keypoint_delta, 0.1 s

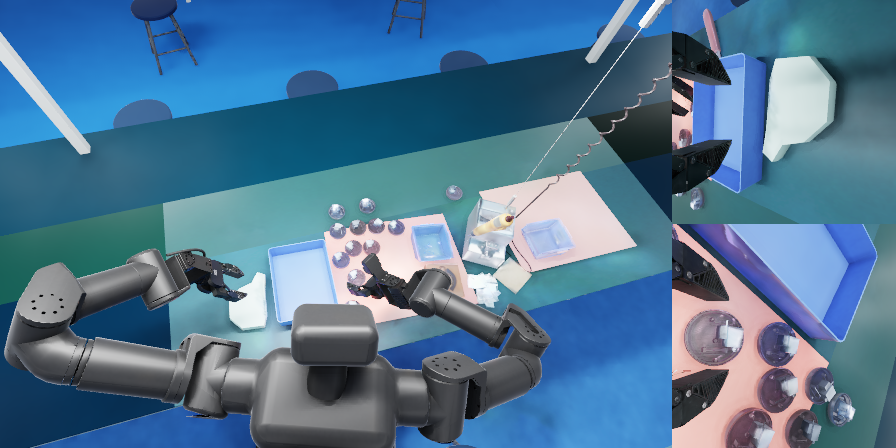R 101 1242 506, -47 74 48, 71 -1 71, 74. L -263 1108 418, 48 86 13, -27 0 96, 61. Camera 1272, 2 87 50, 100 -2 0

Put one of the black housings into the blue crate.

R498507500513498514484499485 L500500500501500496499500504
